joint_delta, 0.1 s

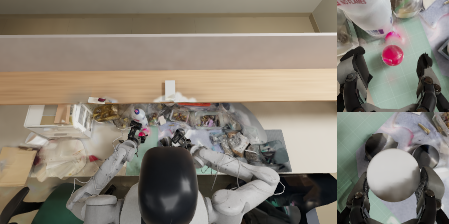R joints -38 -30 8 -122 -33 19 31, 367 -87 106, 50 51 -70, 72 -70 0, 77. L joints 78 -54 -58 -117 59 19 -55, 427 157 112, 64 -24 -73, -35 -94 0, 75. Camera 66 -11 1343, 39 -1 -92, -2 -100 1

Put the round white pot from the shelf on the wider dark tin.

R498497498504498499497482 L500500500500500500500499
